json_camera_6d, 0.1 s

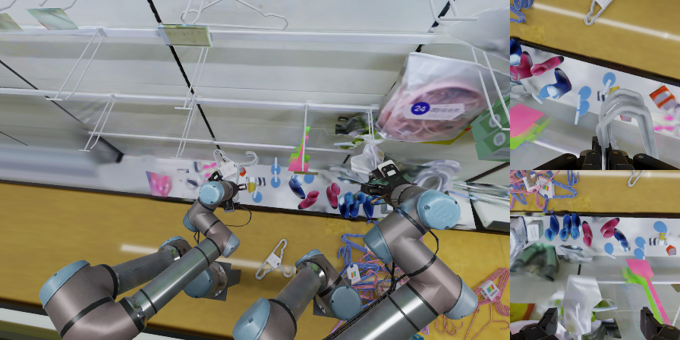R 414 55 793, 12 -10 99, -99 -8 12, 88. L -81 82 1103, 22 1 97, -96 19 22, 5. Camera 1883, -8 -38 -92
{"right": {"position": [0.414, 0.055, 0.793], "rotation": [-0.071, 0.991, 0.110, -0.990, -0.084, 0.115], "gripper": 0.088}, "left": {"position": [-0.081, 0.082, 1.103], "rotation": [0.180, 0.983, -0.048, -0.958, 0.186, 0.220], "gripper": 0.005}}

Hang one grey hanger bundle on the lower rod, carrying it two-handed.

{"right": {"position": [0.414, 0.055, 0.793], "rotation": [-0.071, 0.991, 0.110, -0.990, -0.084, 0.115], "gripper": 0.088}, "left": {"position": [-0.085, 0.066, 1.077], "rotation": [0.232, 0.972, -0.020, -0.943, 0.230, 0.241], "gripper": 0.000}}
